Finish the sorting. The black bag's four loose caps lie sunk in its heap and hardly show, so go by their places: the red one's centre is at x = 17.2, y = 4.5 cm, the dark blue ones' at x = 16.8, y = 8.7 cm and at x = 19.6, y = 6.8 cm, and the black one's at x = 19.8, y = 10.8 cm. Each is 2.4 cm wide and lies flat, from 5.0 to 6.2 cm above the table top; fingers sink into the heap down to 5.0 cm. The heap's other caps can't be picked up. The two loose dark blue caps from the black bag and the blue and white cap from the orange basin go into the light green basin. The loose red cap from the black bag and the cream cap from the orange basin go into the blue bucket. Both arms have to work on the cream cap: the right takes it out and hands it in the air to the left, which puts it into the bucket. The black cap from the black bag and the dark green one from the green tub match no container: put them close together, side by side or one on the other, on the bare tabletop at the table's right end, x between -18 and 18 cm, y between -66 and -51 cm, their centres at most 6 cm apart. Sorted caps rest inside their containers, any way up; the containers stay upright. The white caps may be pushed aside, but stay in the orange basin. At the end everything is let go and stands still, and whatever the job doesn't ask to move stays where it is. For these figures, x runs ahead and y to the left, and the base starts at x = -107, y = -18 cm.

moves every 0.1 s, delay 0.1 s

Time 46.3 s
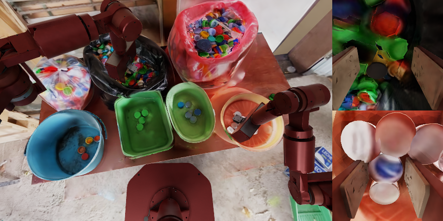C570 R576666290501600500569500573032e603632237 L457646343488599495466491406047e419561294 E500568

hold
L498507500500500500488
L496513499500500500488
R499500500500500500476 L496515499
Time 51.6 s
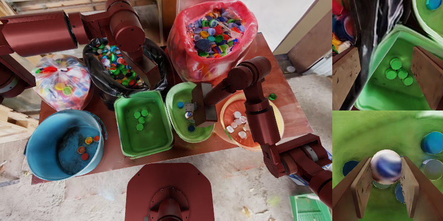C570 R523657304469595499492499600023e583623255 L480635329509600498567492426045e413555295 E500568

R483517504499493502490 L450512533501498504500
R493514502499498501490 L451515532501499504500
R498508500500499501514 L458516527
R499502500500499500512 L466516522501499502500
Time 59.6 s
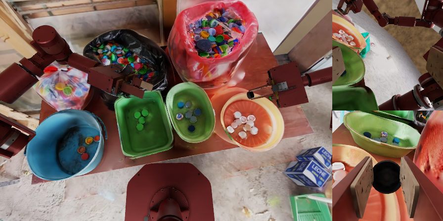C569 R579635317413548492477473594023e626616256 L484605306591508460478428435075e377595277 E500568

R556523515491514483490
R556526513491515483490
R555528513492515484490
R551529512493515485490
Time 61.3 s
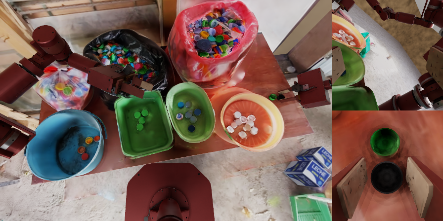C570 R629664330446584508516501599035e646608257 L487607305592508461479428434075e380596274 E500568

R500465501500500500539
R500460501500500500539
R500467500501500500514
R501476500
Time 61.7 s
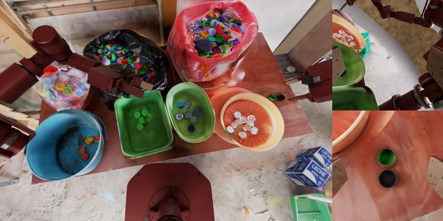C570 R629650330446584508517501599074e648606258 L487607305592508461479428434075e380596274 E500568

R500488500
R500497501
hold
hold
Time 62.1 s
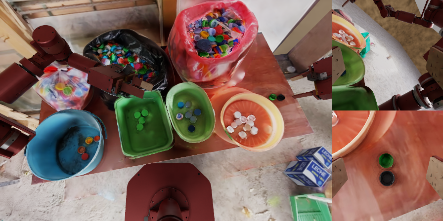C570 R629645330446584509517500599074e649605258 L487607305592508461479428434075e380596274 E500568

hold
hold
hold
hold
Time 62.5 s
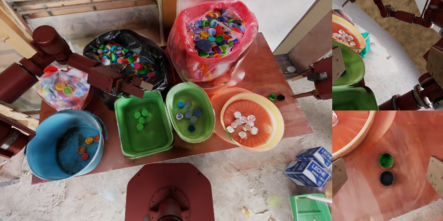C570 R629645330446584509517500599074e649605258 L487607305592508461479428434075e380596274 E500568

hold
hold
hold
hold
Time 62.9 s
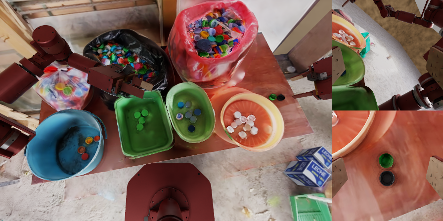C570 R629645330446584509517500599074e649605258 L487607305592508461479428434075e380596274 E500568

hold
hold
hold
hold
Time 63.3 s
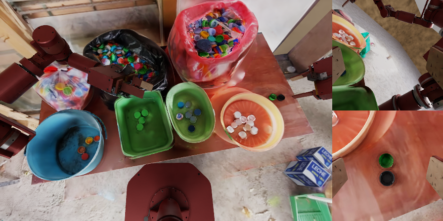C570 R629645330446584509517500599074e649605258 L487607305592508461479428434075e380596274 E500568

done
